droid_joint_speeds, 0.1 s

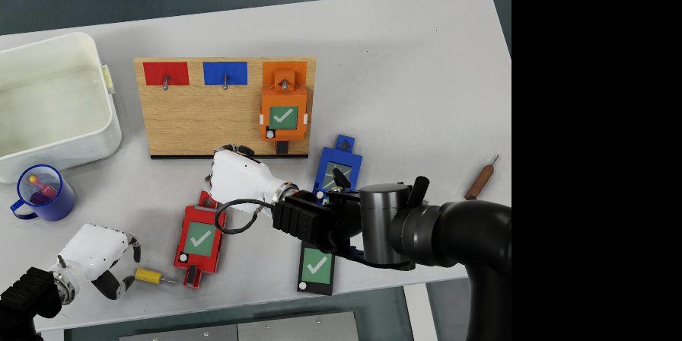R joints 94 -10 -37 79 -110 -11 -14, 458 -6 90, 16 -2 -99, 17 99 1, 85, tips -70 100 179, -71 200 186, -67 123 143, -86 121 132, -107 126 124. L joints -61 50 15 -103 83 18 14, 338 177 38, -18 -54 -82, 95 -30 0, 23, tips 30 115 191, 33 175 200, 40 128 150, 61 130 141, 81 136 135. Camera 92 -1 1117, 35 -3 -94, -8 -100 0

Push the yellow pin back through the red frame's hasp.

[-0.28, 0.45, 0.31, -0.53, 0.66, 0.24, 0.52, 0.00, 0.000, 0.000, 0.000, 0.000, 0.000, 0.000, 0.000, 0.000, 0.000, 0.000, 0.000, 0.000, 0.000, 0.000, 0.000, 0.00, 0.00, 0.00, 0.00, 0.00, 0.00, 0.00, 0.71, 0.000, 0.000, 0.000, 0.000, 0.000, 0.000, 0.000, 0.000, 0.000, 0.000, 0.000, 0.000, 0.000, 0.000, 0.000]
